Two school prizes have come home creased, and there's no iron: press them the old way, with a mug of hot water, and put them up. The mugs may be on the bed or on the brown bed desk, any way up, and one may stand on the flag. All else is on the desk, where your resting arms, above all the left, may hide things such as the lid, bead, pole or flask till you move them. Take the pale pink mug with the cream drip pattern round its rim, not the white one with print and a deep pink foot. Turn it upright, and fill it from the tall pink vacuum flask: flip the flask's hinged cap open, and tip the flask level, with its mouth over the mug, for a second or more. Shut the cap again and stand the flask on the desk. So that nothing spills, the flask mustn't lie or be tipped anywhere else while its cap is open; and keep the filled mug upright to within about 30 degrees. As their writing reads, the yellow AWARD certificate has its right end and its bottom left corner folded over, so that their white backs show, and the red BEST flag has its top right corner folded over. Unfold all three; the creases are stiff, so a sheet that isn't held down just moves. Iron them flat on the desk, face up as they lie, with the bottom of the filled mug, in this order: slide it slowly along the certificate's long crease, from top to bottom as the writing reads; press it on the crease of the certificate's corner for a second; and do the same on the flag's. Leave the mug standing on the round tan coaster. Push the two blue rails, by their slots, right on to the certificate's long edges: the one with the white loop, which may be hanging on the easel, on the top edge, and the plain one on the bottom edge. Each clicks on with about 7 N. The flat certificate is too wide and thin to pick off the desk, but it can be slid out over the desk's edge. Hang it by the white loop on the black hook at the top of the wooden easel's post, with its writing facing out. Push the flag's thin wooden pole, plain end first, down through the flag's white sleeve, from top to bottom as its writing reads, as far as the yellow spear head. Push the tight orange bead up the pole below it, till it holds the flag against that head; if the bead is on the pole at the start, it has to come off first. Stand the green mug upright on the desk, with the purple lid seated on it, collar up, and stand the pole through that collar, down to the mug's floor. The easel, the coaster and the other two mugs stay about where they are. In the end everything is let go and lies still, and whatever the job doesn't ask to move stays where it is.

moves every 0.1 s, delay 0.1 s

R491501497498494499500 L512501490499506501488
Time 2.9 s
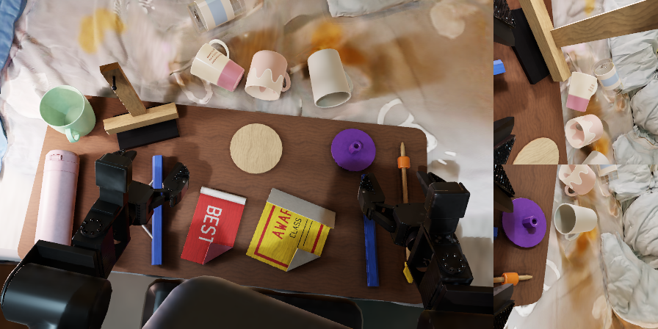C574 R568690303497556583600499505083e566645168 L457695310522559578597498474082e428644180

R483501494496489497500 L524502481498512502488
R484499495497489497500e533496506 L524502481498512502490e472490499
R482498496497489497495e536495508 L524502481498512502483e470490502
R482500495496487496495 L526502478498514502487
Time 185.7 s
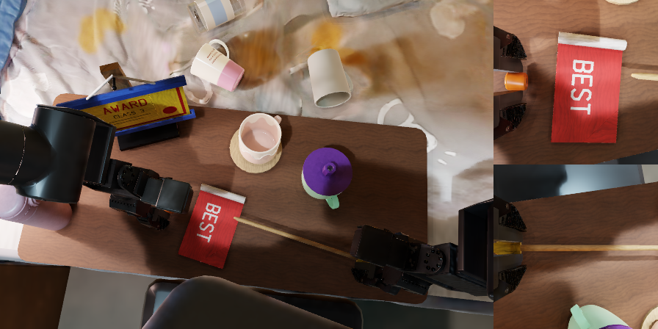C574 R552702260470595510529500596015e623576244 L460712285525596493476499403022e400577276

hold
R513501494495500501490
R527502488491499502490 L500501500
R537503488490500502490
R536502488490500502490 L500501500500499500523
R536503489491500502490 L499501500500499500523
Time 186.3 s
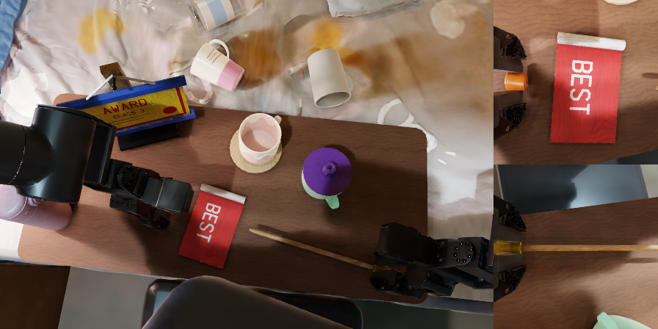C574 R561703255466594497527513595015e627574235 L460712285526596493476499403023e400577277

R536503489491500502490 L499501500499500500520
R537503488490501501490 L503489502499500500507
R536503488490500501490 L507476503
R536503488490500502490e505504485 L511469505
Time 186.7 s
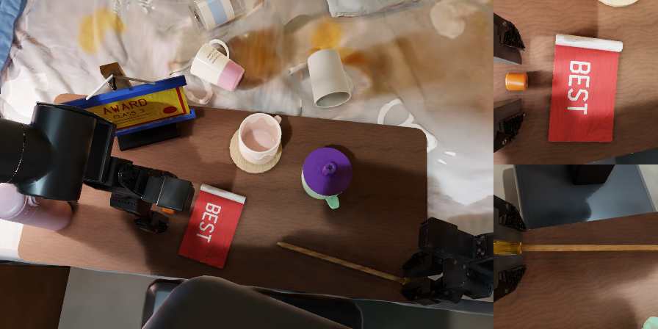C574 R575703249462591483525528593015e630573227 L461709285526596492477498403043e401576277

R523502494495501501490e504505488 L520482509501502500495
R508502500 L529495513500503499495
L531501512500503499500
L520501507
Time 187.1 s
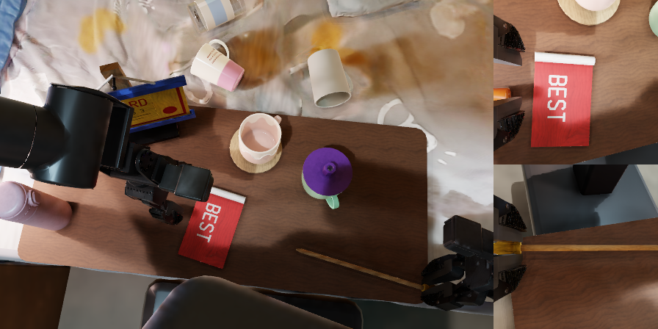C574 R583704247461589477525534591015e631573224 L469702288526596492474499403039e404572279

L516501505500502500494
L514502507499501501494
L514502506499501500495
L511502505
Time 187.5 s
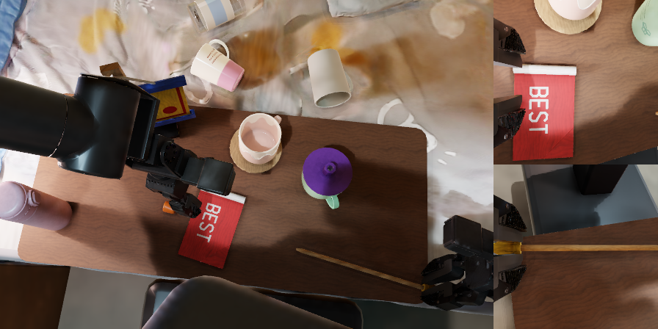C574 R583704247461589478525534591015e631573224 L479703291527596491472499404034e411574283

L509502503
L508501503500501500500
L506501502
L505501502
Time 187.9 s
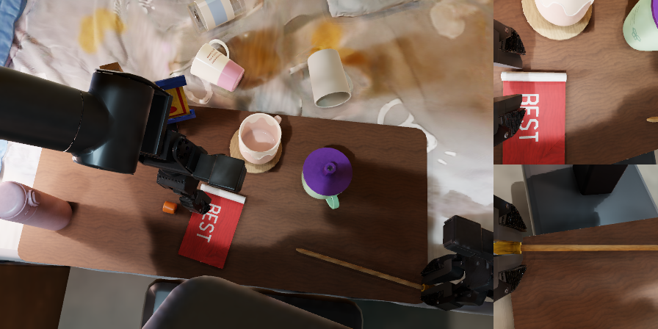C574 R582704247461589478525534591015e631573224 L482703292527596491471499404033e414575285

L505501502
L505502503
L502502502
L499501500
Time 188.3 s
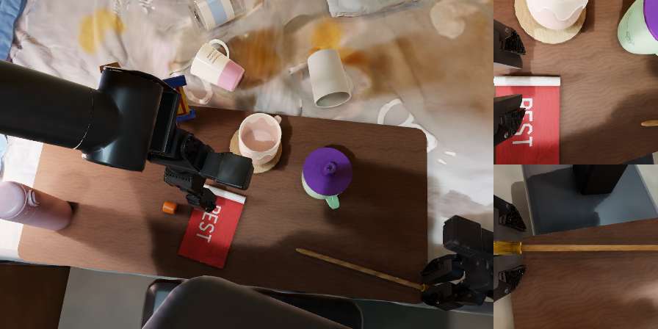C574 R582704247461589478525534591015e631573224 L485703293527596491470499405033e416575286

L498501499
L498501499
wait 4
L500510500
L501520500
L501522500
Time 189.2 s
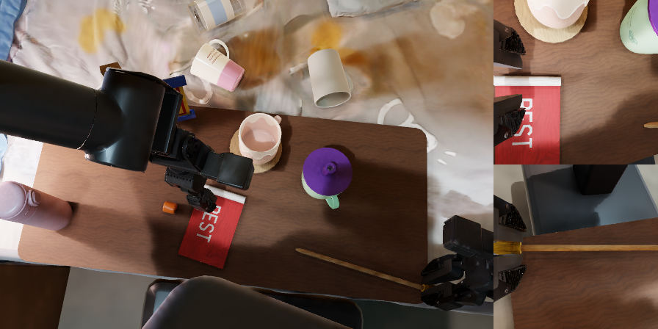C574 R582704247461589478525534591015e631573224 L485706293527596490471499404033e417577286

L500519499
L500511500500500500468
L500504500500500500468
L501500502500500500477
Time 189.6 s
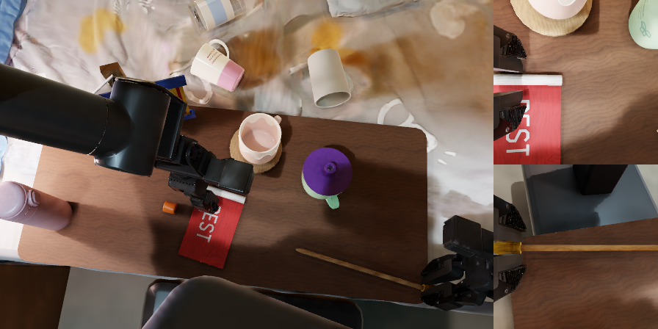C574 R582704247461589478525534591015e631573224 L485712293527596490471498404018e419582287

L501500502500500500488
L501500501500500500488
L501500501501500500488
L504487495
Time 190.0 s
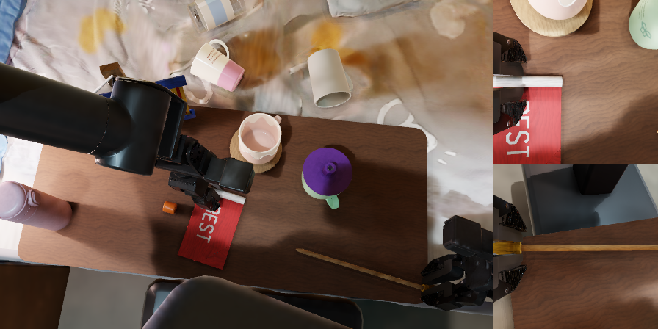C574 R582704247461589478525534591015e631573224 L485712293526596490471498404013e419581287

L508473489
L508479494
L511491489501499499490
L514497477
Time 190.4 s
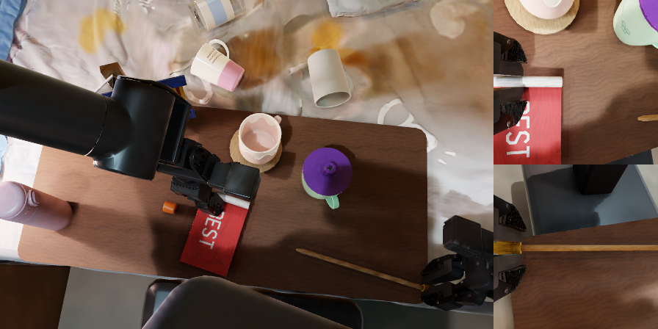C574 R582704247461589478525534591015e631573224 L488705289527596490470498405013e419577287

L512498480
L511498483
L511499484500499500490
L513498479
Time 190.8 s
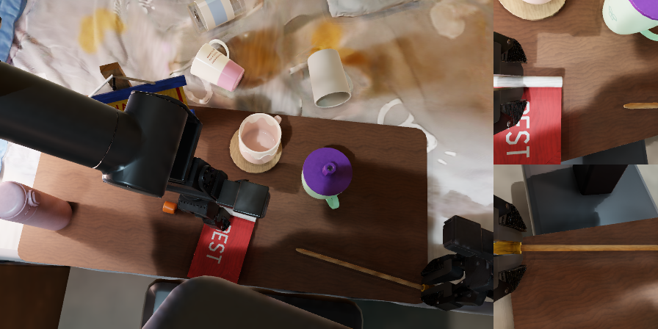C574 R582704247461589478525534591015e631573224 L492704281527596491472499404013e421578287

L507499489
R495500501 L506499491
R490499502 L507499492
R489499503 L508499490
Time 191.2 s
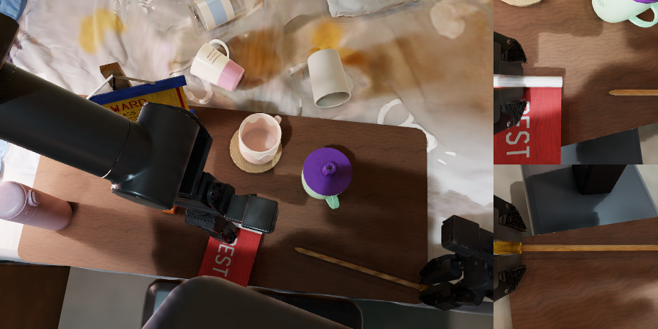C574 R581704247461589478526534591015e631574224 L494704276527596491473498404013e423580288

R491500503 L506499492
R493500502 L504499494500499500490
R493500501 L504499494
R493500502 L505499494
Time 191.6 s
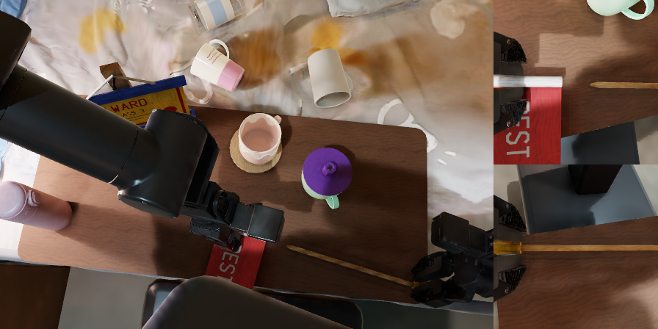C574 R578704248461589478525534591015e630574227 L496704273527596491473498404013e424580289

R493500502 L505499493
R496500501 L504499496
L502500499
hold
